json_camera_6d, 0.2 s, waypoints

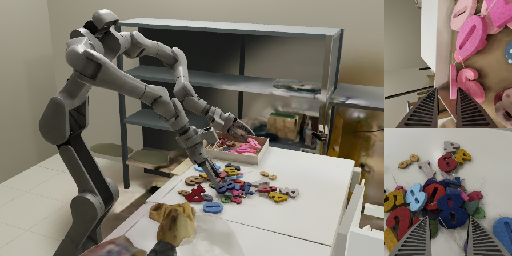R 98 201 1708, 52 80 31, -3 38 -92, 75. L 283 46 2150, 85 52 2, -49 79 38, 36. Camera 832, 0 -94 -34
{"right": {"position": [0.098, 0.201, 1.708], "rotation": [0.852, -0.473, -0.226, -0.035, 0.380, -0.924], "gripper": 0.075}, "left": {"position": [0.283, 0.046, 2.150], "rotation": [-0.182, 0.336, -0.924, -0.486, 0.786, 0.382], "gripper": 0.036}}

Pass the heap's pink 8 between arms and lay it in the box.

{"right": {"position": [0.096, 0.206, 1.706], "rotation": [0.859, -0.476, -0.189, 0.000, 0.369, -0.929], "gripper": 0.076}, "left": {"position": [0.279, 0.045, 2.152], "rotation": [-0.180, 0.339, -0.924, -0.489, 0.784, 0.383], "gripper": 0.038}}
